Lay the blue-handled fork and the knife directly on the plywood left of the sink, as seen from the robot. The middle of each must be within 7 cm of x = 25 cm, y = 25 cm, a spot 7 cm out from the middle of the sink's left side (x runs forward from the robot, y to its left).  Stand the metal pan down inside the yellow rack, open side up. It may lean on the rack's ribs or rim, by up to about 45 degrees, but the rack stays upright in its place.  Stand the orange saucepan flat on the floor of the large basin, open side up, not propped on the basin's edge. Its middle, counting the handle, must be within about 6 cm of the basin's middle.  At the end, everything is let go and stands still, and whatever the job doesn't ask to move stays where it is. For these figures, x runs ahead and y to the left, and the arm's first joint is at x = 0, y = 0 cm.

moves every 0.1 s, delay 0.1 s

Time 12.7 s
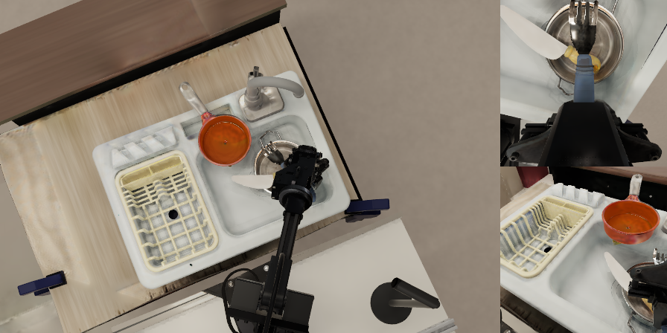C581 R523833290505600495423501437023

R487481496506500505490
R495492499502500502490
R497498499
R498498499
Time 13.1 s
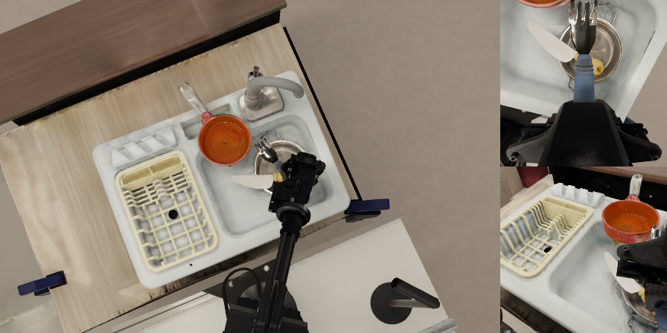C581 R521829289502600499422501437023

R497498499
R497498499
R498498500
R499498500
hold
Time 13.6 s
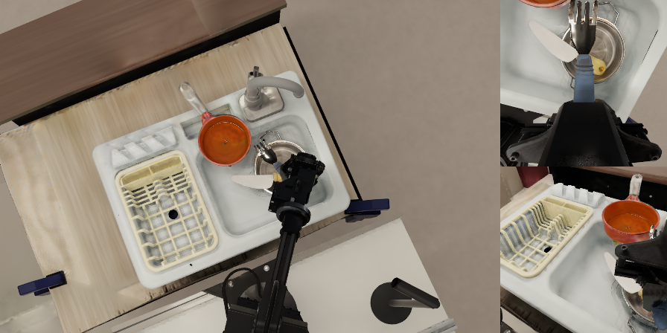C581 R520829289501600498422500437023

hold
hold
hold
R490500497
R480501493501502500490
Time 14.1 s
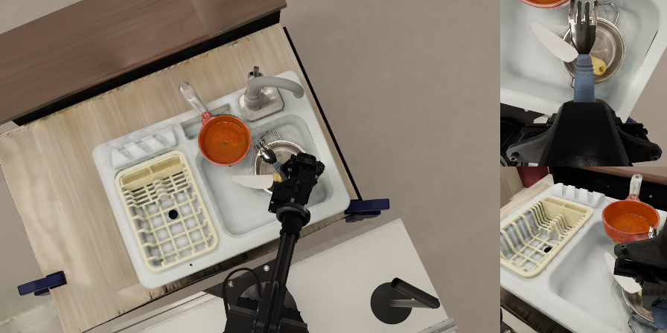C581 R519829289501600499422500437023

R470502488500503500490
R466502487500503500490
R464502487500502500490
R465502486500502500490
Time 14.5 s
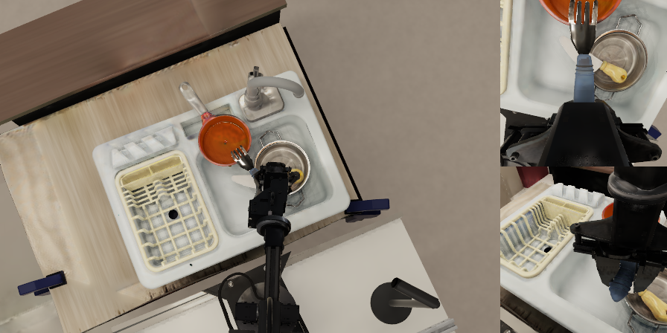C581 R508829285500600500419500441023

R465503485499503500490
R465503485499503499490
R479502490
R479502490500499499490
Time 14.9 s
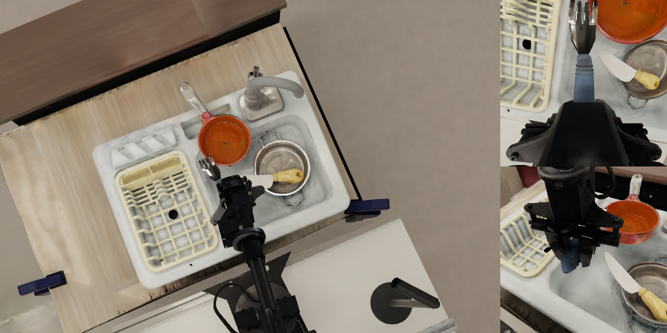C581 R493829280500600500417500444023

R473502488500503499490
R466502486500501499490
R479502492
R478502493500501500490
